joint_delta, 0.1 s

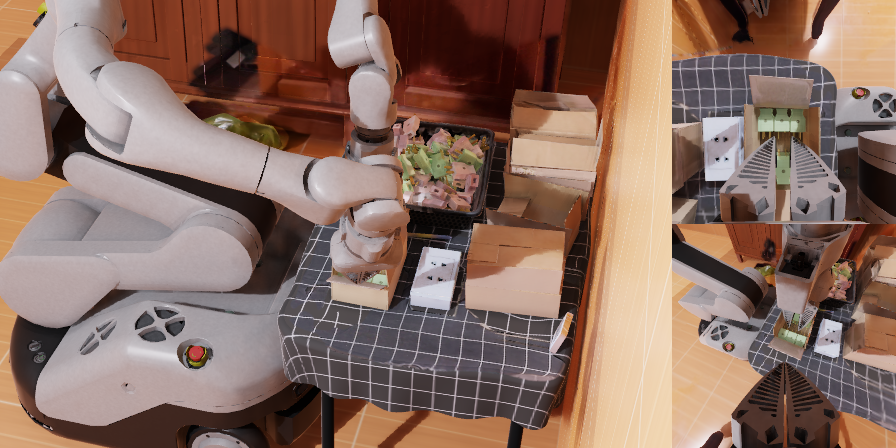R joints 47 -68 -116 -80 32 18 78, 450 -271 143, -18 47 -87, 93 36 0, 0. L joints -56 -12 127 -74 -92 51 -24, 429 -122 57, 0 -7 -100, -100 -1 0, 24. Base. Camera 737 -1508 1262, -20 76 -63, 97 25 0

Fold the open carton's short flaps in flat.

L498497498503500502498502 B500500500
